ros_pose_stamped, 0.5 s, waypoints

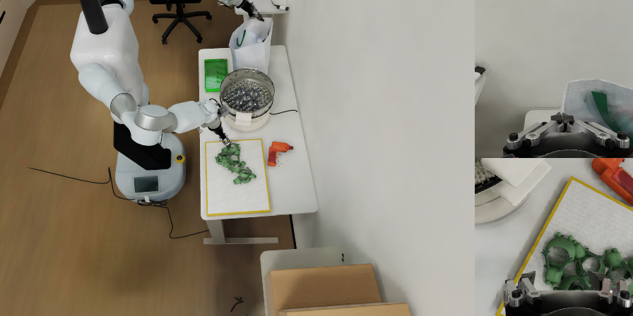R 468 -254 120, 27 4 -96, 43 -90 8, 76. L 730 433 301, 73 1 -68, -1 -100 -4, 3. Camera 469 -1011 1415, 4 45 -89, 100 -8 0
right_pose: {position: {x: 0.4682, y: -0.2539, z: 0.1202}, orientation: {x: 0.964, y: 0.225, z: 0.137, w: 0.011}}
right_gripper: {position: 0.0756}
left_pose: {position: {x: 0.7301, y: 0.4335, z: 0.3006}, orientation: {x: -0.918, y: 0.014, z: -0.397, w: 0.013}}
left_gripper: {position: 0.0029}

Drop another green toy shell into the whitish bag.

right_pose: {position: {x: 0.4971, y: -0.2404, z: 0.0610}, orientation: {x: 0.958, y: 0.228, z: 0.153, w: 0.083}}
right_gripper: {position: 0.0669}
left_pose: {position: {x: 0.7301, y: 0.4334, z: 0.3008}, orientation: {x: -0.918, y: 0.014, z: -0.397, w: 0.013}}
left_gripper: {position: 0.0000}
